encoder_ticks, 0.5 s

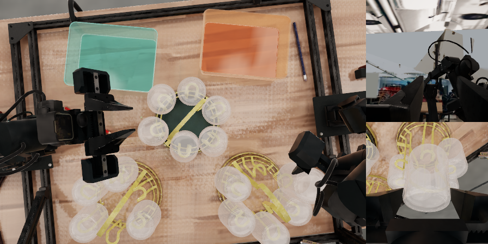R joints 23 70 82 -78 -11 -19, -128 -239 280, -33 29 -90, -71 -70 3, 70. L joints 15 74 30 78 7 -5, 30 90 396, 0 -84 54, -100 0 0, 29. Camera 0 9 799, 4 -1 -100, -11 -99 1
2313,2842,2985,1158,1925,1834,70,2217,2895,2395,2931,2126,1990,29

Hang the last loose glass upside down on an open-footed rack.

2326,2837,2953,1188,1933,1850,57,2217,2895,2395,2931,2126,1990,30
